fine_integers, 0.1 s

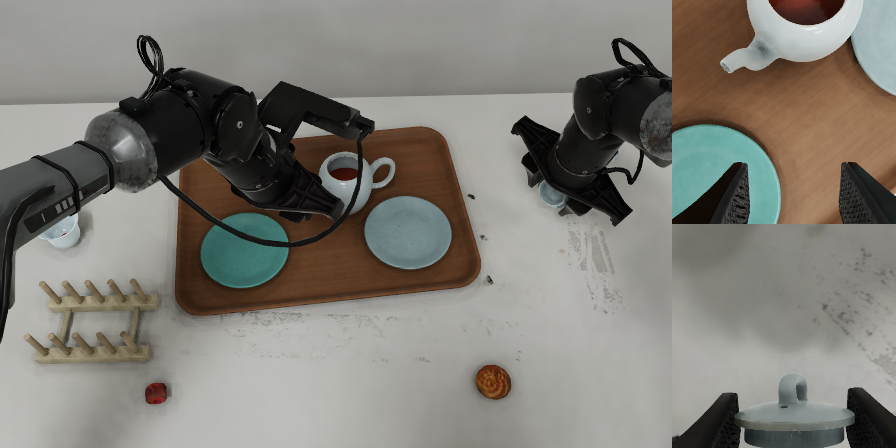R 465 -277 57, 24 -5 -97, -77 -62 -16, 46. L 413 51 123, 28 -22 -93, -53 -85 4, 39. Camera 11 -3 672, 56 1 -83, -1 -100 -2
46527,-27657,5724,-27553,13344,-3672,4631,41260,5134,12268,28454,-8037,5073,3909

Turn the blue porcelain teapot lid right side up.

49783,-27210,5235,-28284,12908,-6794,4110,38411,7842,11993,29127,-6692,4741,4028
